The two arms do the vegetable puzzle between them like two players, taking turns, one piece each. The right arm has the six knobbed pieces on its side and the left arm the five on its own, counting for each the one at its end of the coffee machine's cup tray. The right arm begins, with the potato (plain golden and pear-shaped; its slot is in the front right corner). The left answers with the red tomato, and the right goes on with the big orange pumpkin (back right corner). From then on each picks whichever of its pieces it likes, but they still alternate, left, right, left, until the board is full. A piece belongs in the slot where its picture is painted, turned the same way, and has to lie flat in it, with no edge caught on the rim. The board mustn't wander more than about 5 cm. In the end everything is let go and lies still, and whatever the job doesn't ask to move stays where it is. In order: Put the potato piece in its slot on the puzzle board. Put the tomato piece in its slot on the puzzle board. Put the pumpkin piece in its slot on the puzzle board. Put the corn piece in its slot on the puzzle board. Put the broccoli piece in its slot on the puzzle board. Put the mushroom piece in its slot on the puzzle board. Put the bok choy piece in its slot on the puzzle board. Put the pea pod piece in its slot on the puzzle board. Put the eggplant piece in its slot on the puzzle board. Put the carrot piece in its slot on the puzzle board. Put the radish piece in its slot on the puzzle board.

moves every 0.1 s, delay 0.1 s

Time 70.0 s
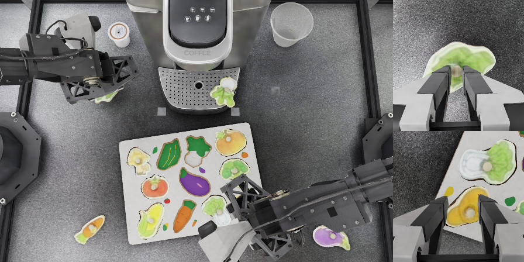C577 R525684251479598495440492580028 L452688324490597522594502534010

R528503494498472499500 L515487472498549498491
R528503495498472498500 L515493472497549498491
R527502495498471498500 L515496474498550499491
R529504495498471497500 L515498475498549499491
R530504494498470497500 L515498475498549500491
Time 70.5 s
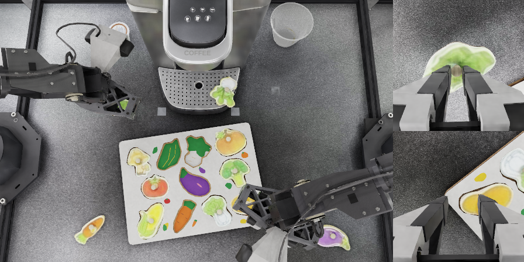C577 R535684248485598484410494543028 L457684313507598518590502456010

R531504494498469497500 L517498476498549500491
R532505494499469497500 L518498477498549500491
R532505495499469496500 L520498479498549500491
R533505494499468496500 L524497480498549500491
R535505493499468495500 L527497480498548500491
